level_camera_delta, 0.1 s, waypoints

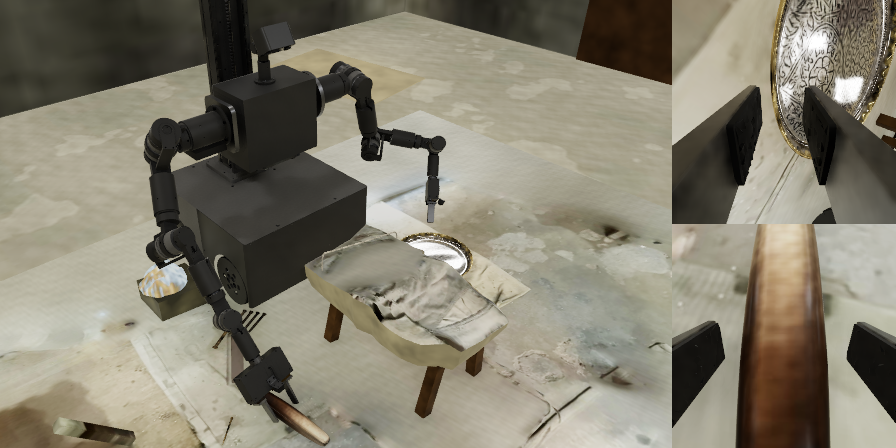R -149 1396 1101, 48 79 -39, -63 0 -78, 75. L 388 1354 2015, -6 79 -61, -8 -61 -79, 24. Camera 1425, 0 56 83, 100 0 0

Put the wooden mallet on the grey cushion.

R501502500501501500499 L500500500501499500501
